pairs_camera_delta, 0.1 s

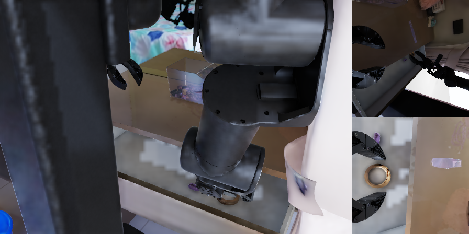R 135 190 836, 27 40 87, 91 19 -37, 76. L -137 -106 1010, 52 78 -35, -79 29 -54, 45. Camera 604, 0 -88 -47

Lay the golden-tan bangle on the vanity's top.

R: position x=+0 y=+4 z=+2 rotation rx=+0.3 ry=-0.2 rz=+0.3 grip=-40 | L: position x=+0 y=+0 z=+0 rotation rx=+0.0 ry=-0.1 rz=+0.0 grip=+1
